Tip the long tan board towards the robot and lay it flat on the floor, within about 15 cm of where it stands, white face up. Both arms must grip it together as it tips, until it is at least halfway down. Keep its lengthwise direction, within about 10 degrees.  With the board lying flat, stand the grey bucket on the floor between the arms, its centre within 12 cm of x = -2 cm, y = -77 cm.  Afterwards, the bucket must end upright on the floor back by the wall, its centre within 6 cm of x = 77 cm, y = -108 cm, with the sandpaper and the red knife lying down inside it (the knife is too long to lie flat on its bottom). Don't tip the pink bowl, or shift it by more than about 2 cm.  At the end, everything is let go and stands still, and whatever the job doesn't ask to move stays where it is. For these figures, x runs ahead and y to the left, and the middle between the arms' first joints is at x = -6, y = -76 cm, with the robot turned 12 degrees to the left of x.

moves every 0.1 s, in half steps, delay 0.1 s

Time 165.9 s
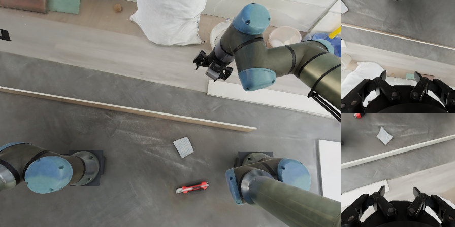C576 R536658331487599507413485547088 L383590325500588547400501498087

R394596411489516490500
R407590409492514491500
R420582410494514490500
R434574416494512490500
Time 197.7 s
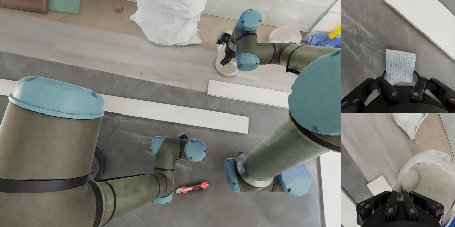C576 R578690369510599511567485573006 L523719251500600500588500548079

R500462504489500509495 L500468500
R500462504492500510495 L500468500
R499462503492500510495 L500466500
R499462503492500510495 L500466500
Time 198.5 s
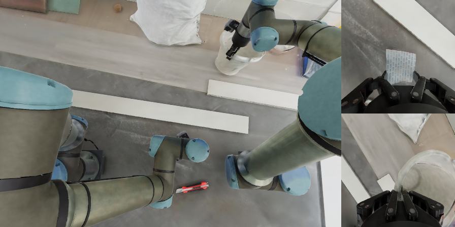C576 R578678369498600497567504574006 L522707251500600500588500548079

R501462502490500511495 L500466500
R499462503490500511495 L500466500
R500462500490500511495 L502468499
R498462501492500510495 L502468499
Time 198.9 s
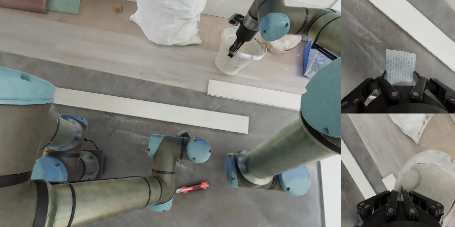C576 R578671369491599489567514573006 L522701251500600500588500548079

R501474502494500506495 L503478501
R499486503 L500490500
R499496503
hold
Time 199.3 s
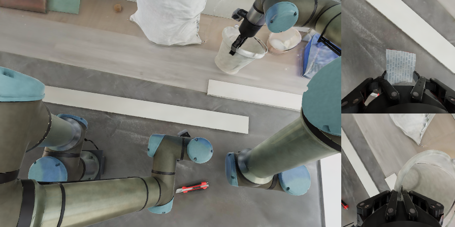C576 R578668369488598487566518573006 L522698251500600500588500548079

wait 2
L501494486500504500490
L503478445500512500490
L501456388500524500490
L493434335500536500490
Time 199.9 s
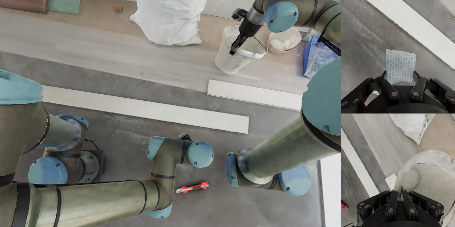C576 R577668369488598487566518573006 L523696245500600500590500544079

L476418298500546500490
L454408279500554500490
L427406276500556500490
L407408290500556500490
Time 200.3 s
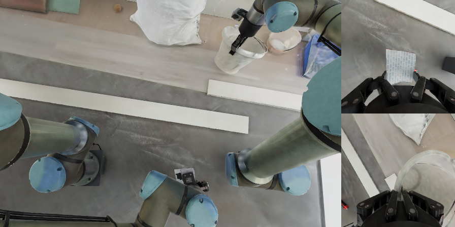C576 R577668369488598487566518573006 L515679204500600500599500512079

L393416315500550500490
L397426349500544500490
L412444389500534500490
L443464434500522500490
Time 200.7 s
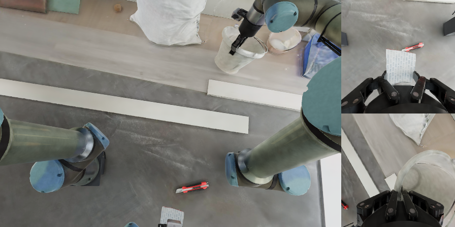C576 R577668369488598487566518573006 L499667177500600500599500485079

L472484472500510500490
L494494494
hold
hold
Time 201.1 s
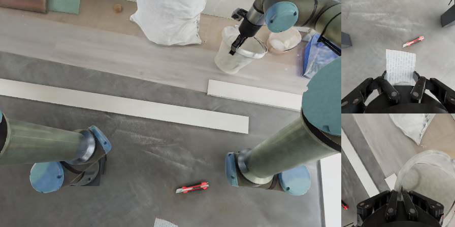C576 R577668369488598487566518573006 L494664171500600500598500478079

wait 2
R490498494502496499495
R462496478502488499495
R418494451502472499495
R375492418500458500495
R345492387500444500495
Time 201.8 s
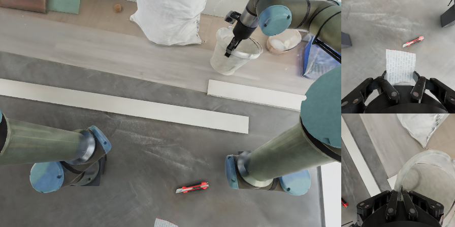C576 R565668362491599486555517582006 L494663171500600500598500478079

R330490354500434500495
R326492322500424500495
R332492293500418500495
R349496271500414500495
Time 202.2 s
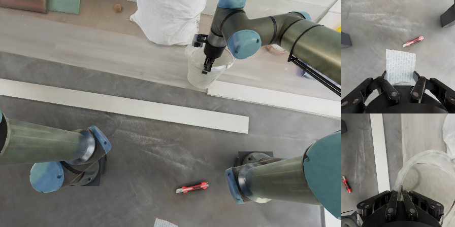C576 R534666332498599483514517598006 L494663171500600500598500478079

R374498254502410499495
R407502246502410499495
R437506247500410500495
R466508258500414500495
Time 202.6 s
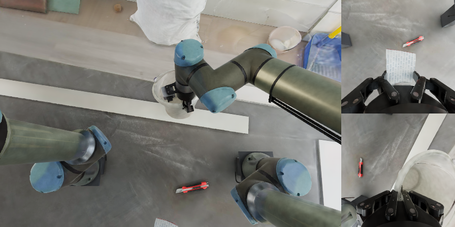C576 R514666287507599485460516590006 L494663171500600500598500478079

R492512277499418498495
R512512303499426498495
R527512333499436498495
R532512365500448500495
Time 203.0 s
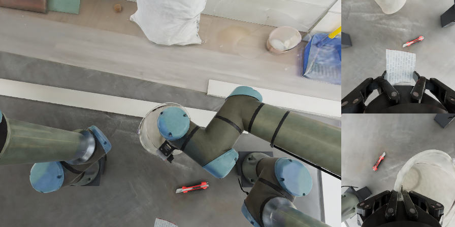C576 R514668253513599489426517565006 L494663171500600500598500478079

R531510403500460500495
R519508442500474500495
R512502477500488500495
R504502495
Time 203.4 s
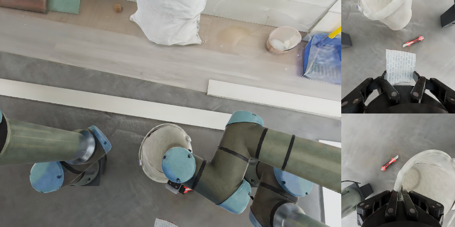C576 R518669237515599492413517546006 L494663171500600500598500478079

hold
hold
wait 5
R500512500503500505495
R497524499506500510495
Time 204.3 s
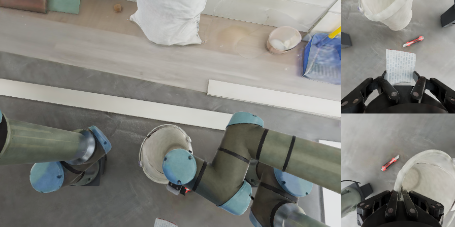C576 R519670237515599493412517545006 L494663171500600500598500478079

R497532499509500516495
R497532499508500518495
R497528499507500517495
R497528499507500517495
